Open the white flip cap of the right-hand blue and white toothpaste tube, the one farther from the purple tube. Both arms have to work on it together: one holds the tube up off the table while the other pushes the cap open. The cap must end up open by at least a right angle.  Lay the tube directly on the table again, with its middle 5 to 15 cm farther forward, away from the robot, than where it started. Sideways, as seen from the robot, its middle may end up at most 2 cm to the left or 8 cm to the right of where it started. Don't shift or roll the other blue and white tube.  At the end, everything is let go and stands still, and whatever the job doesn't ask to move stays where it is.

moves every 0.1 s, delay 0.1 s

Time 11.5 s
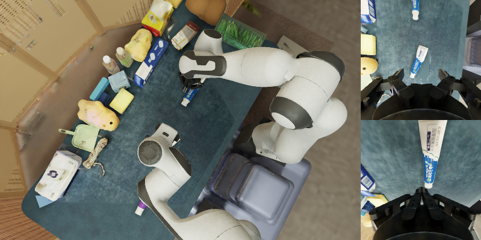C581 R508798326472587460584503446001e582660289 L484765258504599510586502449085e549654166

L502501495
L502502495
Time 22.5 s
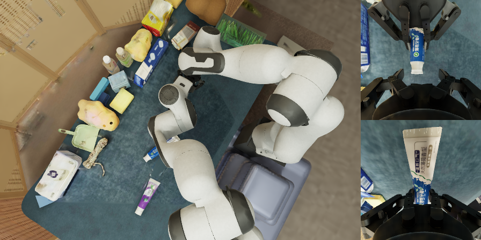C581 R508798327474586457586500448030e580661290 L502794312512598517585499447085e520670206

R502501497 L496499510
R501501498 L496499510
L496499510
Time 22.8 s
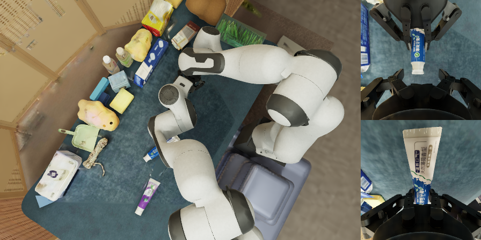C581 R509799327474586456586500448030e580661290 L502794312512598517585499447085e520670206

L496499510
L497499508
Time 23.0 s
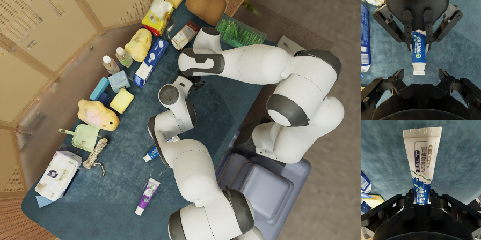C581 R509799326474586456586499449030e580661290 L501794313512598518585499447085e520670206

L498500506
L499500503
